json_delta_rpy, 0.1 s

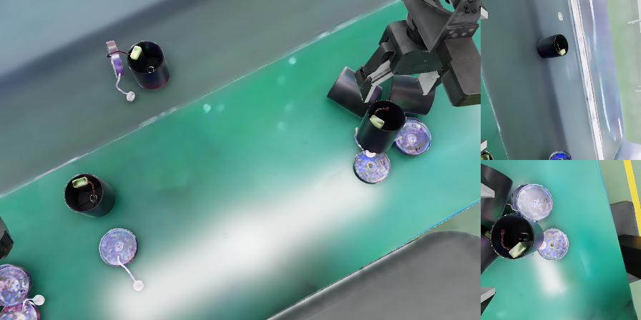R 291 -280 123, -24 18 -95, 25 96 12, 88. L 364 344 167, 80 -17 -57, -23 -97 -3, 107. Camera 153 33 786, 21 -9 -97, -42 -91 0

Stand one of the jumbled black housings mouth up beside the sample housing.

{"right": {"position": {"x": -0.8, "y": 0.2, "z": -3.6}, "rotation": {"roll": 0.1, "pitch": 1.3, "yaw": 0.0}, "grip": 0.83}}
